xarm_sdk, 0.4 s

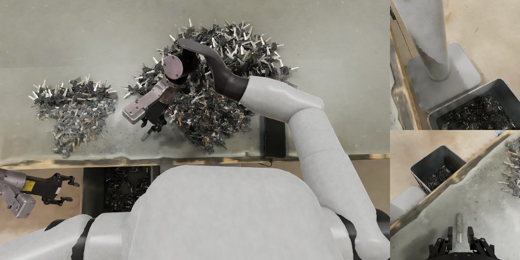R 250 176 73, -49 49 -72, 71 71 0, 24. L 53 425 61, -26 -57 -78, -91 42 0, 42. Camera 124 26 788, 15 -1 -99, -4 -100 0
right.set_servo_cartesian([250.4, 175.8, 73.1, -179.9, -44.2, 134.9])
right.set_gripper_position(287)
left.set_servo_cartesian([52.6, 424.9, 61.4, 179.9, -38.8, -114.9])
left.set_gripper_position(504)

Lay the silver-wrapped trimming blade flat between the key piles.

right.set_servo_cartesian([255.2, 173.1, 78.0, -180.4, -44.0, 135.1])
right.set_gripper_position(293)
left.set_servo_cartesian([52.4, 424.7, 61.4, 180.0, -38.8, -114.8])
left.set_gripper_position(506)
